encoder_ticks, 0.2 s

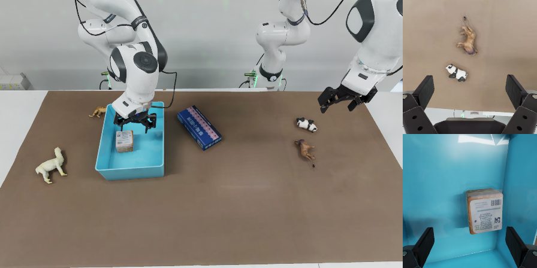R joints 4 2 20 -125 -18 118 30, 479 -253 119, 0 -29 -96, 8 -96 28, 88. L joints -2 1 0 -98 3 94 -1, 541 439 302, -9 5 -99, 3 -100 -5, 88. Camera 1044 -27 873, -59 4 -81, 3 100 3
2092,2070,2270,626,1846,3390,2393,88,2025,2054,2047,934,2078,3115,2038,88

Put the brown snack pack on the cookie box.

2070,2046,2247,548,1833,3465,2375,88,2025,2054,2047,934,2078,3115,2038,88
